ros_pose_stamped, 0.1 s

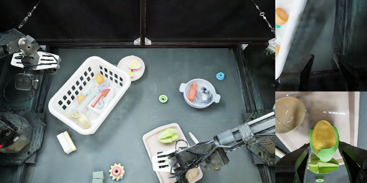R -75 -97 32, 17 3 -98, -14 99 0, 48. L 207 347 137, 6 1 -100, 6 100 1, 35. Camera -222 7 851, 44 1 -90, 1 -100 -1
right_pose: {position: {x: -0.0755, y: -0.0974, z: 0.0322}, orientation: {x: -0.070, y: 0.994, z: 0.009, w: 0.088}}
right_gripper: {position: 0.0476}
left_pose: {position: {x: 0.2065, y: 0.3466, z: 0.1365}, orientation: {x: 0.030, y: 0.999, z: 0.003, w: 0.030}}
left_gripper: {position: 0.0352}

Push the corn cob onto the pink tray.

right_pose: {position: {x: -0.0774, y: -0.1020, z: 0.0270}, orientation: {x: -0.075, y: 0.993, z: 0.002, w: 0.089}}
right_gripper: {position: 0.0400}
left_pose: {position: {x: 0.2064, y: 0.3464, z: 0.1367}, orientation: {x: 0.030, y: 0.999, z: 0.003, w: 0.030}}
left_gripper: {position: 0.0359}
